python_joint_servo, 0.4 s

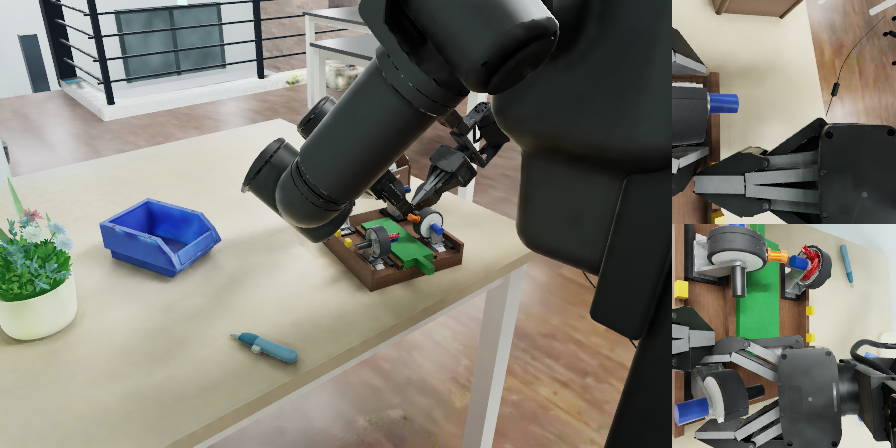R joints -10 -55 36 -117 -20 27 42, 351 -112 72, 14 74 -66, 98 -18 0, 0. L joints -40 17 -61 -88 -3 34 -56, 408 -102 52, -6 -64 -76, -99 16 -5, 62. Camera -322 627 551, 69 -54 -47, -62 -79 0
right.servo_j([-0.175, -0.951, 0.625, -2.034, -0.344, 0.463, 0.731])
right.gripper.move(0.000)
left.servo_j([-0.701, 0.300, -1.066, -1.533, -0.052, 0.596, -0.986])
left.gripper.move(0.062)

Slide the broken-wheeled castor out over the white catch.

right.servo_j([-0.173, -0.952, 0.629, -2.032, -0.339, 0.470, 0.728])
left.servo_j([-0.706, 0.291, -1.066, -1.509, -0.053, 0.581, -0.987])
